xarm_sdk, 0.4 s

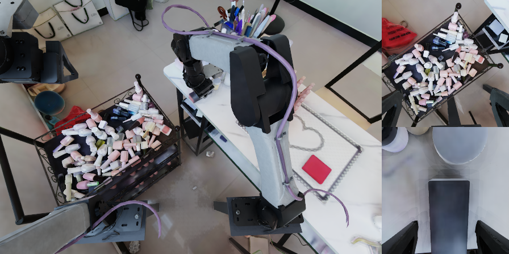R 439 -63 140, 13 -23 -97, -84 -54 1, 58. L 274 272 416, 44 -1 -90, -1 -100 1, 90. Camera 41 5 665, 41 -4 -91, -4 -100 3
right.set_servo_cartesian([439.4, -62.9, 140.2, 179.2, -15.1, -57.0])
right.set_gripper_position(553)
left.set_servo_cartesian([274.2, 271.9, 415.6, 179.2, -25.9, -0.1])
left.set_gripper_position(850)

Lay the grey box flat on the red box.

right.set_servo_cartesian([438.5, -66.3, 130.4, 179.1, -15.2, -57.2])
right.set_gripper_position(546)
left.set_servo_cartesian([274.2, 271.8, 415.7, 179.2, -25.9, -0.2])
